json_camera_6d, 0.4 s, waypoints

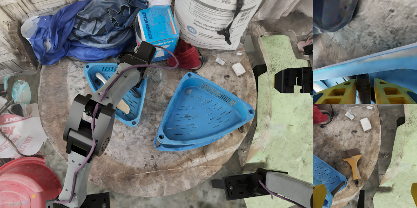R 389 -68 613, -9 -15 98, 99 -6 9, 94. L -126 -117 884, -37 -8 93, 82 44 37, 19. Camera 832, 7 -33 -94
{"right": {"position": [0.389, -0.068, 0.613], "rotation": [-0.044, -0.988, -0.151, 0.995, -0.057, 0.085], "gripper": 0.094}, "left": {"position": [-0.126, -0.117, 0.884], "rotation": [0.441, -0.892, 0.096, 0.818, 0.444, 0.366], "gripper": 0.019}}

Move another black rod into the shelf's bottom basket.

{"right": {"position": [0.389, -0.068, 0.613], "rotation": [-0.044, -0.988, -0.151, 0.995, -0.057, 0.085], "gripper": 0.094}, "left": {"position": [-0.126, -0.117, 0.884], "rotation": [0.446, -0.890, 0.098, 0.816, 0.449, 0.365], "gripper": 0.003}}
